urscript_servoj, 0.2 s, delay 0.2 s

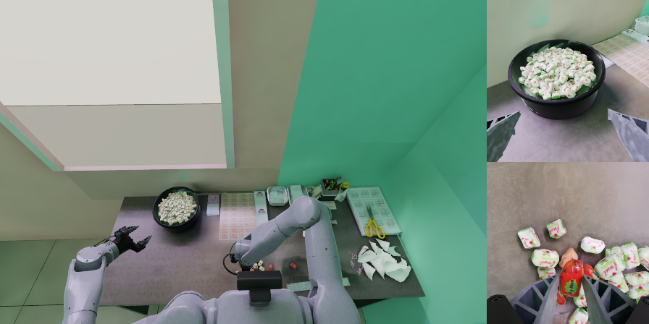R joints 10 -88 -47 -110 114 39 -20, 238 18 52, 0 0 -100, 99 -12 0, 19. L joints 153 -21 -139 -84 -54 4 -51, 360 493 202, 70 -41 -58, -52 -86 -2, 83. Camera -56 46 1220, 63 -2 -77, -2 -100 1
servoj([0.1771, -1.5272, -0.8127, -1.9156, 1.9851, 0.6868, -0.3502]) # right
rq_move(195) # right
servoj([2.6744, -0.3713, -2.4201, -1.4619, -0.9355, 0.0705, -0.8893]) # left
rq_move(0) # left

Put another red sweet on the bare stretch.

servoj([0.2406, -1.3764, -0.9199, -2.0011, 1.8191, 0.6461, -0.2508]) # right
rq_move(255) # right
